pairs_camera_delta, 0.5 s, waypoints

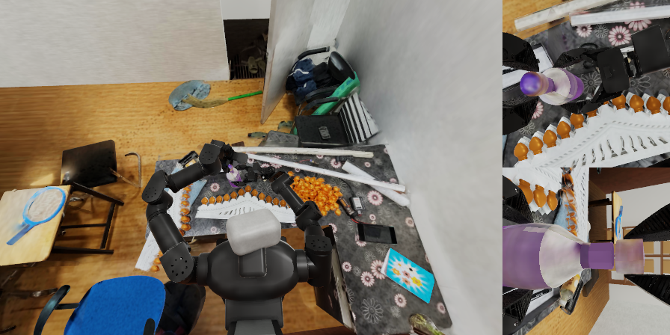R -122 53 1293, -95 6 31, 7 -92 39, 79. L -122 -1 1170, 10 37 92, -32 89 -32, 33. Camera 1349, 0 -40 -92

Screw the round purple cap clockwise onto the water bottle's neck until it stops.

R: position x=+1 y=+0 z=+0 grip=-41 | L: position x=+1 y=+6 z=+11 rotation rx=-0.3 ry=+0.0 rz=-0.1 grip=-33
